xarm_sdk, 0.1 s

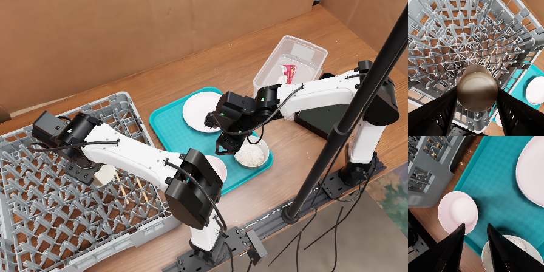R 249 86 106, 15 40 -90, 60 -76 -24, 34. L 307 444 219, 34 5 -94, 57 -81 16, 61. Camera -155 363 941, 47 -25 -84, -47 -88 0
right.set_servo_cartesian([248.6, 86.1, 105.5, -165.3, -21.1, 32.9])
right.set_gripper_position(308)
left.set_servo_cartesian([307.1, 443.8, 219.3, 170.4, -17.4, 38.0])
left.set_gripper_position(554)

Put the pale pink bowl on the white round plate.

right.set_servo_cartesian([248.4, 90.9, 92.5, -169.4, -20.3, 35.4])
right.set_gripper_position(306)
left.set_servo_cartesian([293.7, 461.5, 200.5, 175.1, -17.0, 37.1])
left.set_gripper_position(191)
